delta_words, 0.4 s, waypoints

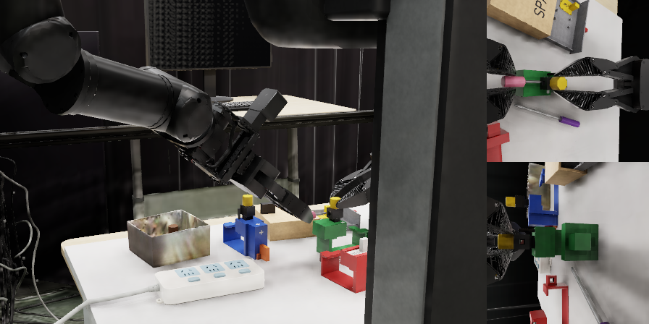R 171 304 1049, -81 39 -42, 47 1 -89, 18. L 107 322 1018, 68 64 36, 46 1 -89, 12. Camera 400, 0 21 98, 100 0 0

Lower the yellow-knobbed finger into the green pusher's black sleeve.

R right 0 tipaway 0 close 18 L right 4 tipaway 0 close 12
